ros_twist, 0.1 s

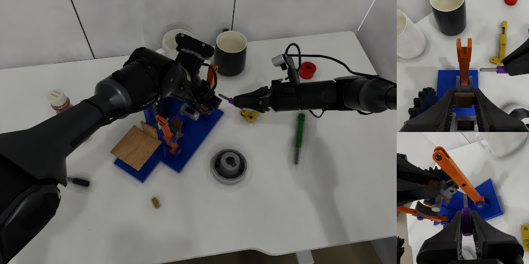R 435 -115 109, 28 88 -39, 58 -47 -67, 10. L 444 -21 140, 43 -34 -83, -62 -79 0, 24. Camera 24 15 687, 50 -4 -86, -8 -100 0

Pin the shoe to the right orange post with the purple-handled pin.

right_twist: {linear: {x: 0.000, y: 0.000, z: 0.000}, angular: {x: 0.00, y: 0.00, z: 0.00}}
right_gripper: {position: 0.000}
left_twist: {linear: {x: 0.002, y: -0.004, z: -0.007}, angular: {x: 0.00, y: 0.00, z: 0.00}}
left_gripper: {position: 0.000}
